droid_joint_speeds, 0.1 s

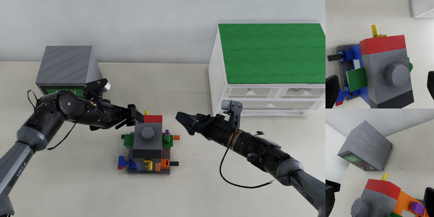R joints 15 89 -40 -58 -42 88, 356 -71 220, 60 74 -29, 36 -58 -73, 99. L joints -16 90 -71 -31 53 3, 342 113 222, 29 -50 -82, -12 -87 48, 99. Camera 4 4 865, 51 0 -86, 1 -100 0

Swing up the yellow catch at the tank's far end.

[0.00, 0.00, 0.00, 0.00, 0.00, 0.00, 0.00, 0.00, 0.01, -0.01, 0.00, 0.00, 0.00, 0.00]
